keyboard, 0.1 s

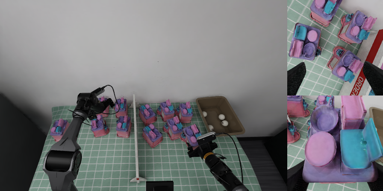R 273 762 331, -9 61 79, 94 -21 27, 75. L -232 703 492, 6 93 35, 84 -24 49, 99. Camera 919, 0 75 66, 100 1 0

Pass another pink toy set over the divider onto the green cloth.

R> d12 f17 w3 k1 e4 j2 x15 L> a14 f14 w5 k1 e3 j2
